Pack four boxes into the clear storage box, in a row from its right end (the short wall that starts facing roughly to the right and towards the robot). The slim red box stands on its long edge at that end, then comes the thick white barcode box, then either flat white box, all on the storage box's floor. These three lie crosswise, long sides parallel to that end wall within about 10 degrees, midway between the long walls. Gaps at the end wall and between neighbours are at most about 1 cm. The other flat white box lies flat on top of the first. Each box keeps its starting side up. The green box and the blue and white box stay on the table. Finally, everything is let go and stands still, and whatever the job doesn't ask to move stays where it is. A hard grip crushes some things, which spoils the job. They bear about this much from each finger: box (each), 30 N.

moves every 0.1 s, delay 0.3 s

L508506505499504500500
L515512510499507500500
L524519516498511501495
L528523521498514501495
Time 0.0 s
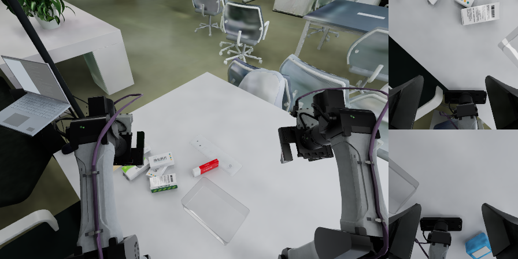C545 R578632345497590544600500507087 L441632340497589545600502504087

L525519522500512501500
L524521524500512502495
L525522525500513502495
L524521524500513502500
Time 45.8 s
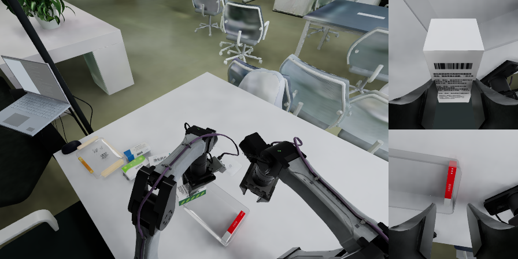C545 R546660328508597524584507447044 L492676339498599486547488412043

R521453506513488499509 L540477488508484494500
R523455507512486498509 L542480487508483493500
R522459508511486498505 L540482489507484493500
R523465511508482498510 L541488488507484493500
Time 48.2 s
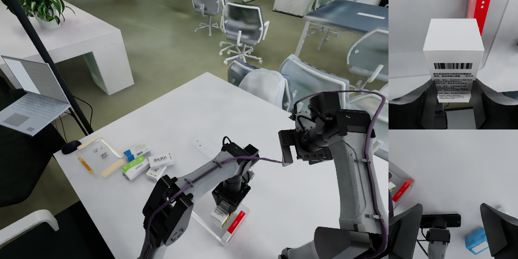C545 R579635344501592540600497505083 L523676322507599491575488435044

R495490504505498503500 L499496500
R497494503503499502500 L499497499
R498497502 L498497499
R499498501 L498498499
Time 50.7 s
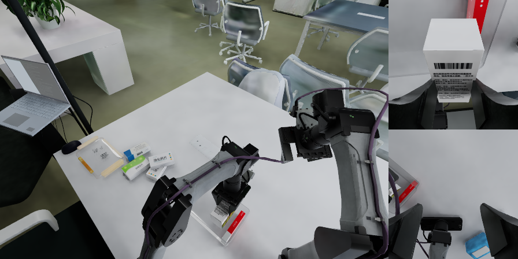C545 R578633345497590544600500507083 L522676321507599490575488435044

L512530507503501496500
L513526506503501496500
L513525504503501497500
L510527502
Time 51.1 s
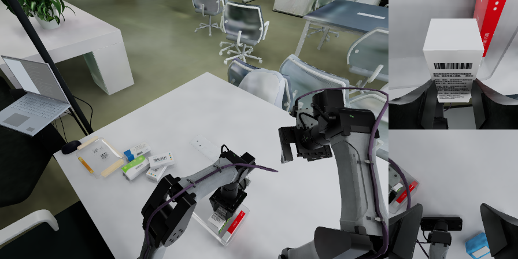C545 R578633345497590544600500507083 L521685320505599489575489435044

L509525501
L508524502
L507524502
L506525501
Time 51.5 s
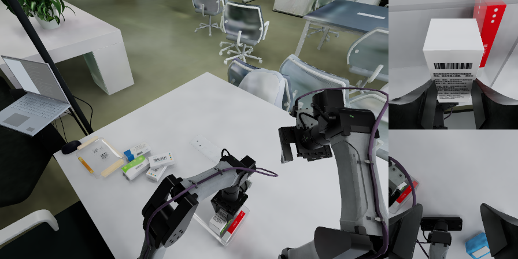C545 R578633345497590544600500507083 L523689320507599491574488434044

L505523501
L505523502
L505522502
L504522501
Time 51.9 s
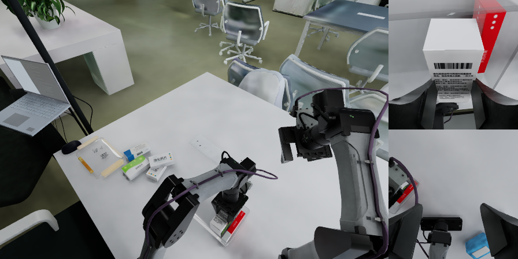C545 R578633345497590544600500507083 L523691320509599492574488433044

L503521501
L503520500
L503519500
L503519500
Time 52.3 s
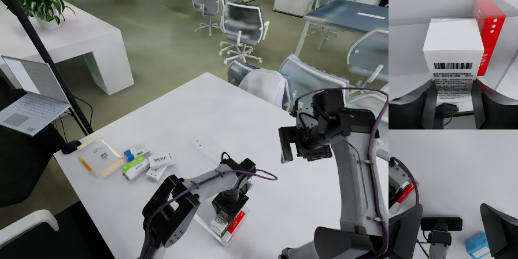C545 R578633345497590544600500507083 L524692321509599492574488433044

L502517500
L502510501
L502503502
L502500502
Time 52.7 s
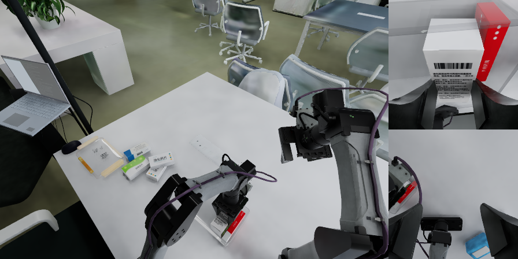C545 R578633345497590544600500507083 L524696320508599491574488434044

hold
hold
hold
L500500501500500500514
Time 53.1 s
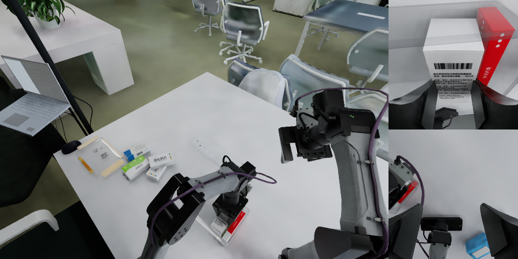C545 R578633345497590544600500507083 L524697320508599491574488434043

L500500501500500499512
L500500500500500500508
hold
hold
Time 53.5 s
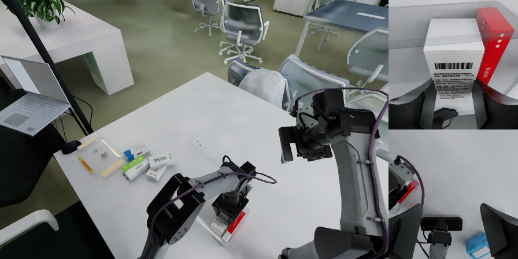C545 R578633345497590544600500507083 L525697321508599491574488434051

hold
L498494500
L497488501
L491479507500502501500
L485470513501503501500
L475467521502505502507
L465468526502507503507
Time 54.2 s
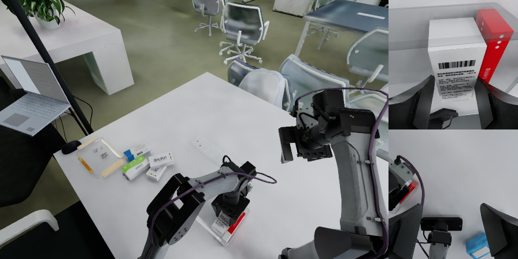C545 R578633345497590544600500507083 L525697321509599492574488434055

L464471524502508503500
L463472524503510504505
L462474525504511504505
L462474526504511504500
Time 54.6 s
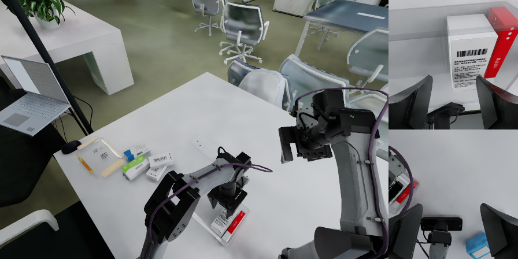C545 R578633345497590544600500507083 L520692327509599492573488433061

L460477528505511504500
L459478528505512505500
L460481526504512505500
L460483528504512505507
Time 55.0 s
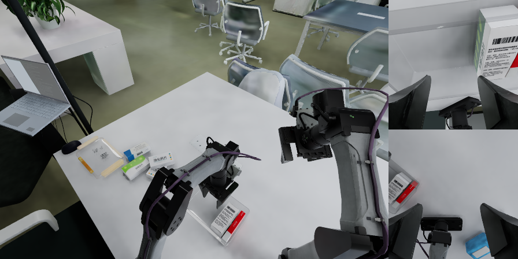C545 R578633345497590544600500507083 L512687336507600494569491428066

L459486529504512505507
L460490527503511506500
L459493527502511506500
L459496528502512506500
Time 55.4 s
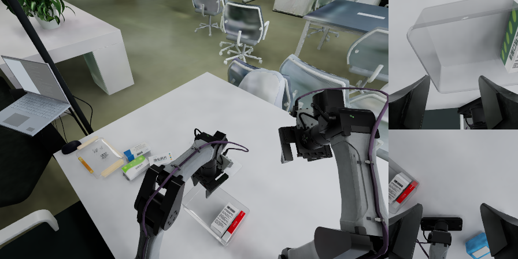C545 R578633345497590544600500507083 L502684346506600498563495423070

L461496527502512506500
L460495528502512506505
L461495530503512506505
L462495528502511506500
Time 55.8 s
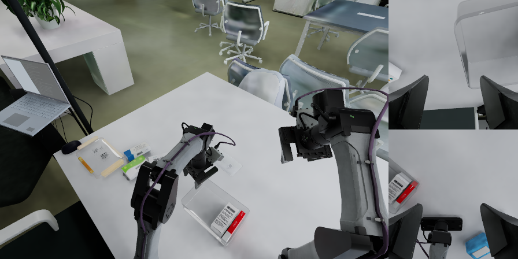C545 R578633345497590544600500507083 L492683356504600502558499418072

L460496528502511506500
L460496528502512505500
L462496526502511505500
L461496527502511505505
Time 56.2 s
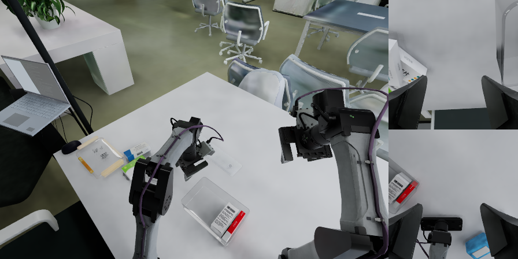C545 R578633345497590544600500507083 L482683366503600506551504414077

L461495529502512505505
L463496527502511505500
L465496523501510505500
L470497517500509505500
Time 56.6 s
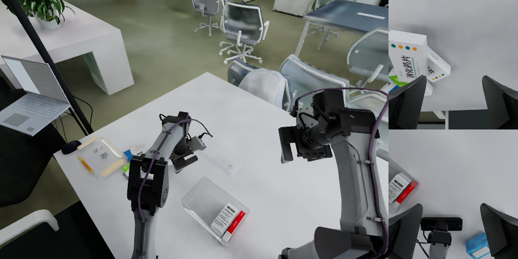C545 R578633345497590544600500507083 L472683375502599510544508411080

L474497514500509504500
L478497510499507504500
L480497507499506504500
L483497506499505504500
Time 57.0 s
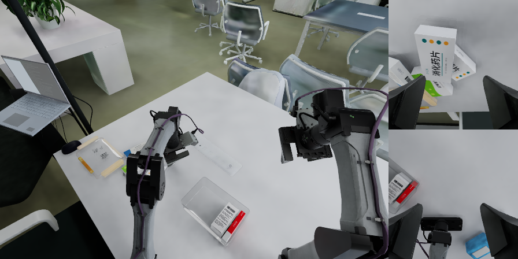C545 R578633345497590544600500507083 L464683384502599514538512408081

L484497504498504503500
L485497504498504503500
L484497503499503503500
L485498501498503503500
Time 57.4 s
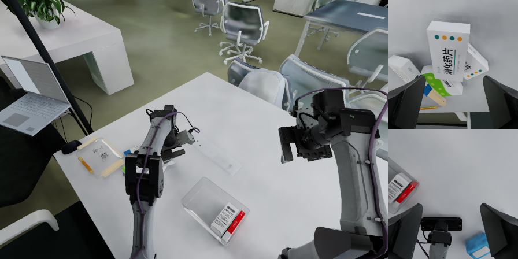C545 R578633345497590544600500507083 L460683388501599515534514407081

L486498501498503503500
L488498500498502503500
L490499498498502503500
L491498497498502502500
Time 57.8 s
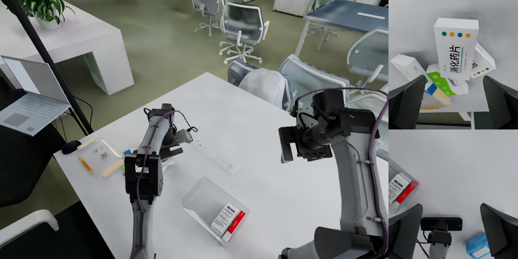C545 R578633345497590544600500507083 L458683390501599516532515406081

L492498497498501502500
L492498497498501502500
L492498497498501502500
L492499497
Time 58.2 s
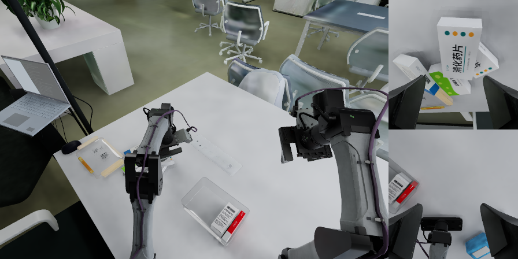C545 R578633345497590544600500507083 L458683391501599516531515406081

L494499498
L497500499
hold
hold
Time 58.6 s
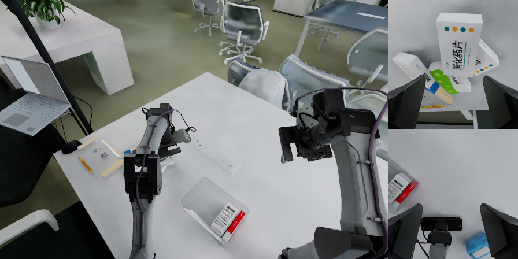C545 R578633345497590544600500507083 L456682390501599515530514406081

hold
hold
L500505500499500500500
L501510500498500500500
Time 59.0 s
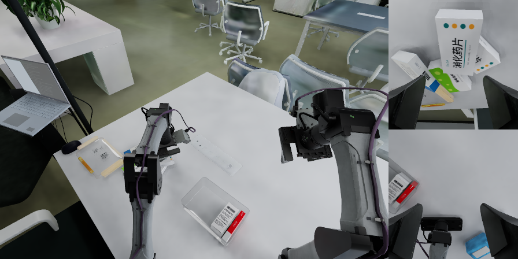C545 R578633345497590544600500507083 L455682390499599514530514406081

L500518500496499500505
L500524500495499500505
L500525501494499500500
L500522501495499500500
L500517501496499500500
L500514499497499499500
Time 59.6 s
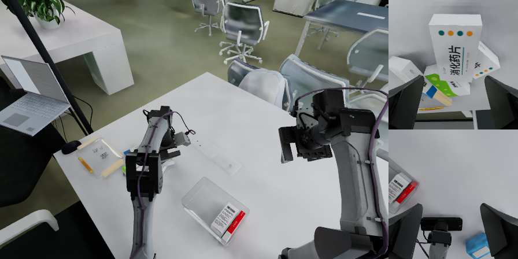C545 R578633345497590544600500507083 L455688390499600509530509405086

L500512499497499499500
L500511499
L500509499
L500507499498499499500
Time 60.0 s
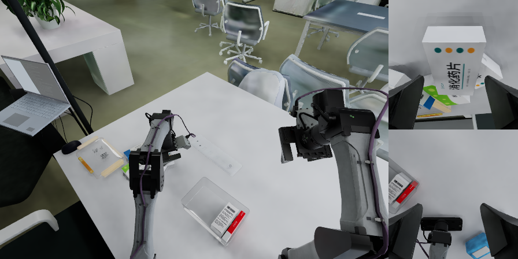C545 R578633345497590544600500507083 L455694390499600505530505405086

L500505499499499499494
L500505499499499499494
L500503499499499499488
L500502499499499499488
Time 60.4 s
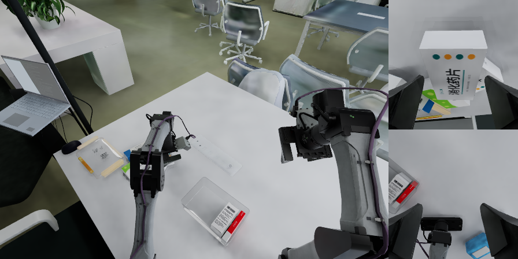C545 R578633345497590544600500507083 L455696390499600503530503405085

L500502499499499499488
L500502498499499499488
L500501498499499499488
L500501498499499499488
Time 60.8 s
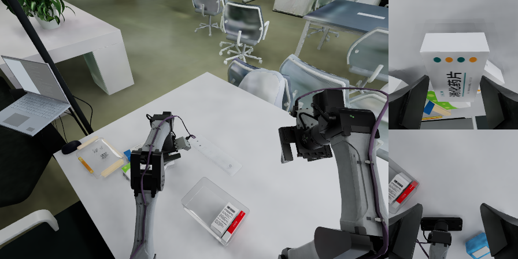C545 R578633345497590544600500507083 L455697390499600503530503405069

L500501498500499499488
L501501499500499500488
L501501499500500500488
L501501499500500500494
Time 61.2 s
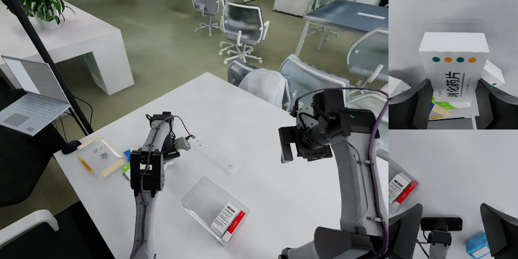C545 R578633345497590544600500507083 L455697390499600503530503405054

L501501499500500500494
L503495497499499500494
L504489495499499500504
L513478487499496499500
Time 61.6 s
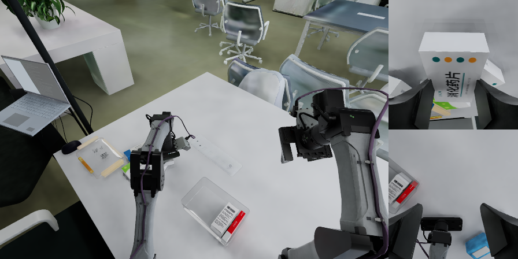C545 R578633345497590544600500507083 L455697390499600503530503405053

L522468479498494499500
L529461473498492498500
L535455468499492498500
L537453467500492498500
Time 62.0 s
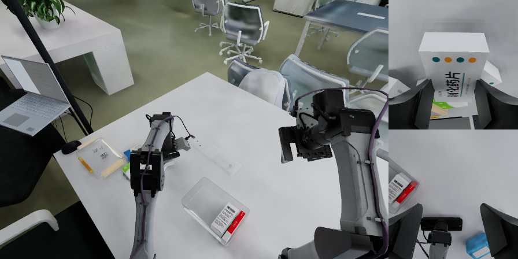C545 R578633345497590544600500507083 L455697388498600500533501405053

L536455466501491497500
L535459466501490496500
L534463465500490496500
L535464466500490496500
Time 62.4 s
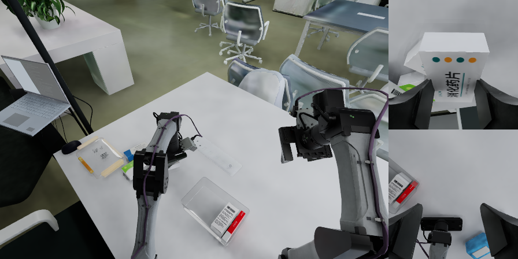C545 R578633345497590544600500507083 L464690380498600496539497408053

L536466465500489496500
L536467463500489495500
L537470462499489495500
L537473462500489495500
